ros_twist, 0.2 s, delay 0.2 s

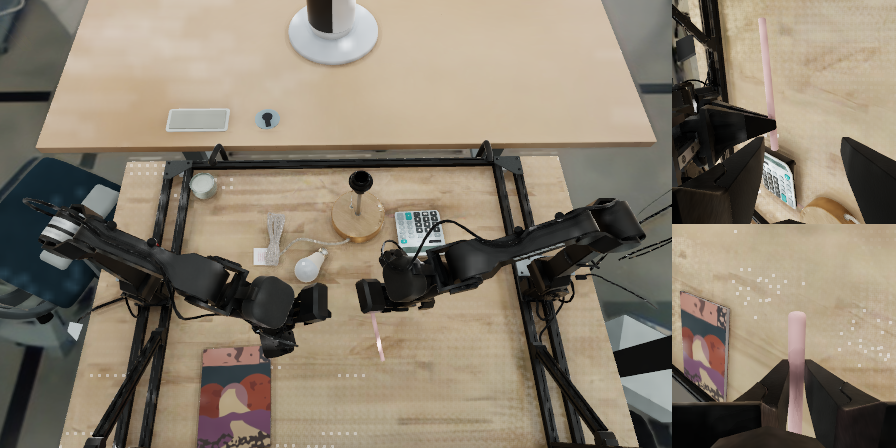R -70 -56 155, -6 60 -80, 18 -78 -60, 7. L -104 57 220, 0 -71 -70, 1 70 -71, 41. Camera -297 18 1031, 43 0 -90, -1 -100 -1

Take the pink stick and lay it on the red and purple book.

right_twist: {linear: {x: 0.032, y: 0.048, z: 0.012}, angular: {x: 0.13, y: 0.06, z: -0.16}}
right_gripper: {position: 0.001}
left_twist: {linear: {x: 0.000, y: 0.000, z: 0.000}, angular: {x: 0.00, y: 0.00, z: 0.00}}
left_gripper: {position: 0.040}
